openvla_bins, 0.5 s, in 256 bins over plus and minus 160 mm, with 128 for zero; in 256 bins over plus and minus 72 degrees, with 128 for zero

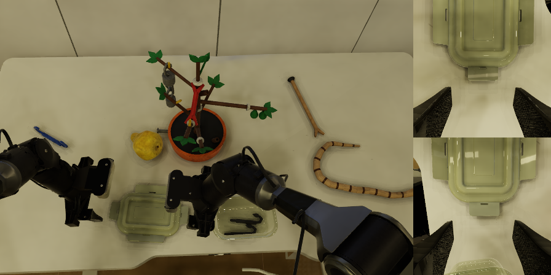R -28 159 833, -34 45 82, 5 -87 50, 64. L -234 143 833, 31 50 81, -5 86 -51, 65. Camera 855, 3 -50 -86

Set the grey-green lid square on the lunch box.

119 136 147 128 128 129 152 133 142 149 129 128 128 154
